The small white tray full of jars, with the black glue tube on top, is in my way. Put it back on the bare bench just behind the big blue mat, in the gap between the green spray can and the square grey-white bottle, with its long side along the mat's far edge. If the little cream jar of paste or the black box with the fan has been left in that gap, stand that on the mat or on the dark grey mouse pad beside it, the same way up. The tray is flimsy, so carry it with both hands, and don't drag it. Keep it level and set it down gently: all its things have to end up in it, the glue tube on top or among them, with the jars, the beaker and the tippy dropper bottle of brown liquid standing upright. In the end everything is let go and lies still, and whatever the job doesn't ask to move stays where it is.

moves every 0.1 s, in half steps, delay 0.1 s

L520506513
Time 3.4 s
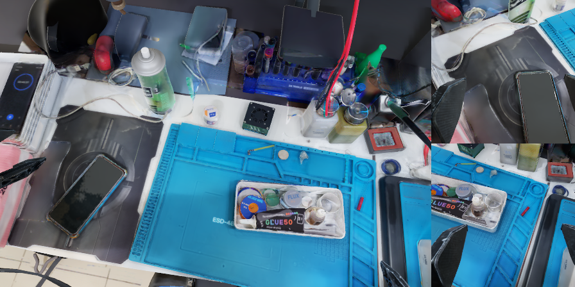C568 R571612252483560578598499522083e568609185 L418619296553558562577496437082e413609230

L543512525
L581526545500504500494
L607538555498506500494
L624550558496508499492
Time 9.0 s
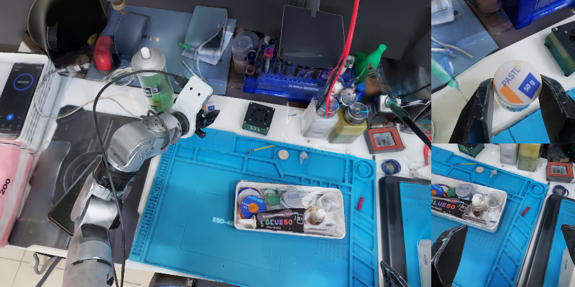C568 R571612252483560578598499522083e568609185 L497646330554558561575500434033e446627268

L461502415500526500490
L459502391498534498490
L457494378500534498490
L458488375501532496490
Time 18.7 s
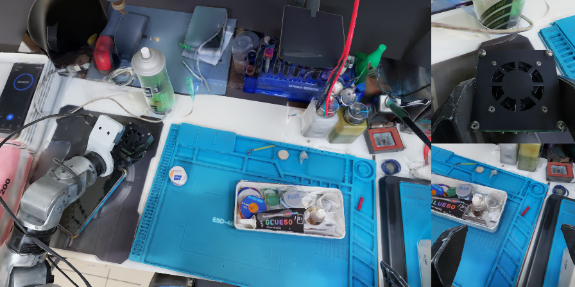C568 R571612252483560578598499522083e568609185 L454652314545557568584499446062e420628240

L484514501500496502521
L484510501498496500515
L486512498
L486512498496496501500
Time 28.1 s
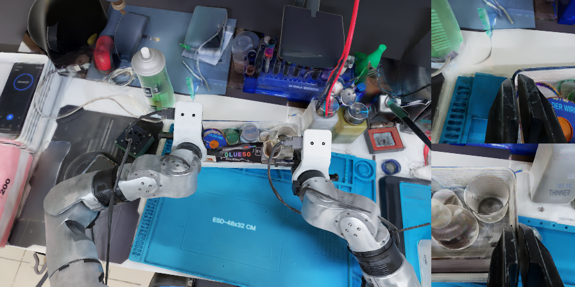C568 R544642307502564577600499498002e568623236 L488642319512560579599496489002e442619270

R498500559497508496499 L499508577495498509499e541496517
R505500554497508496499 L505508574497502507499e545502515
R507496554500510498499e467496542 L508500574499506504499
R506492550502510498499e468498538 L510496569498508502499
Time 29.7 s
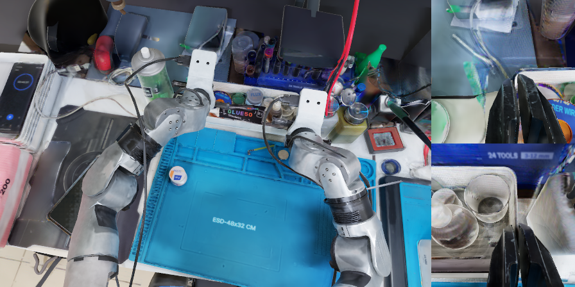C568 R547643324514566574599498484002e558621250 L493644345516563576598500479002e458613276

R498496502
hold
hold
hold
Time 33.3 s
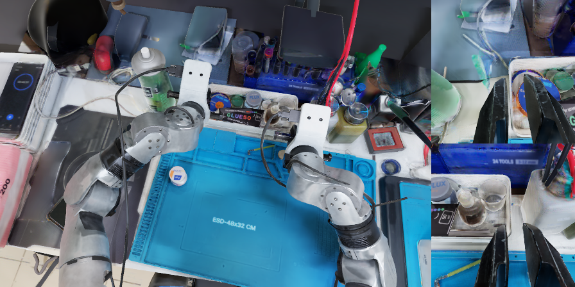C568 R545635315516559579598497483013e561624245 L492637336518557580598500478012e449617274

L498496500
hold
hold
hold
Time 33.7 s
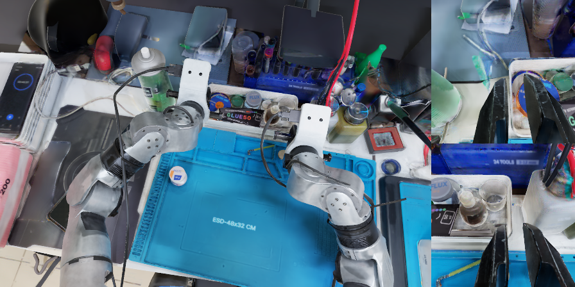C568 R545635315515559580598497483013e561625245 L491636336518557580598500478012e450617273

hold
hold
hold
hold
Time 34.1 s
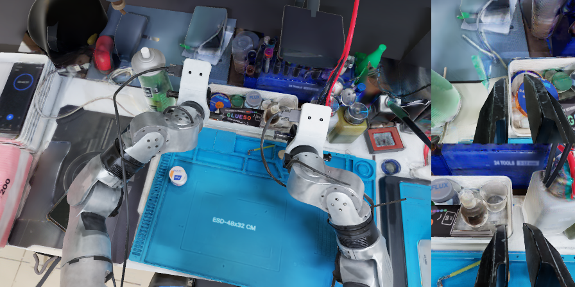C568 R545635315515558580598498483013e560625245 L492636336518557580598500478012e450618273

hold
hold
hold
hold
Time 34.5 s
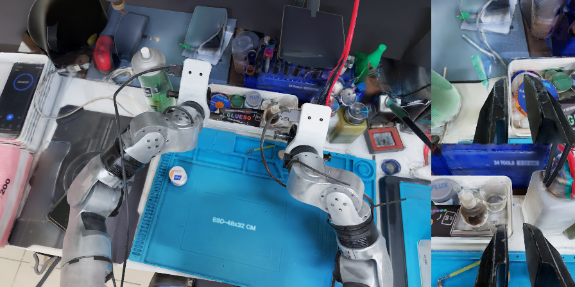C568 R545635315515558580598498483013e560625245 L492636336518557580598500478012e450618273

hold
hold
hold
hold
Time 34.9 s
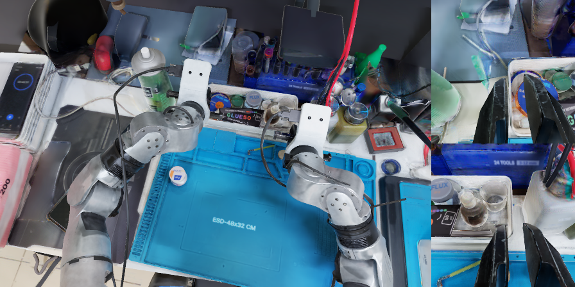C568 R545635315515559580598498483013e560625245 L492636336518557580598500478012e450618273

done
